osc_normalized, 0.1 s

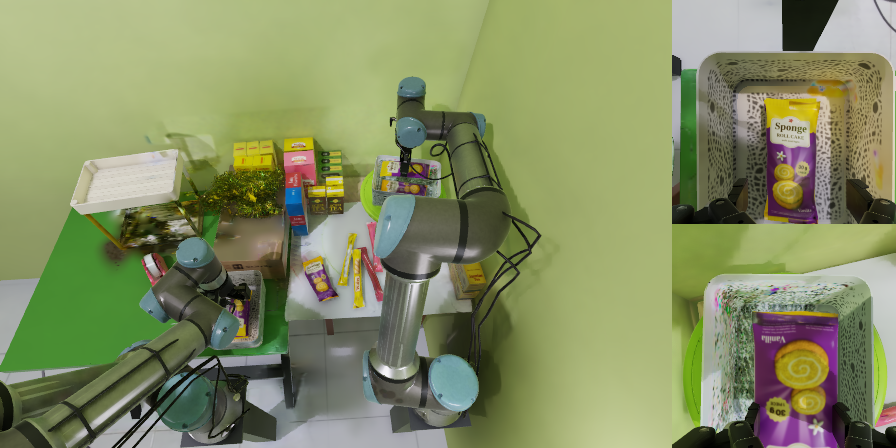R 677 -310 213, -2 -7 -100, -97 23 0, 59. L 283 271 97, 0 1 -100, 1 100 1, 80. Camera -135 -48 1098, 56 -1 -83, -6 -100 -2

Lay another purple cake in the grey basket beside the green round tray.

[-0.001, 0.004, 0.001, 0.000, 0.000, 0.000, -0.34, 0.000, 0.000, 0.000, 0.000, 0.000, 0.000, -0.82]
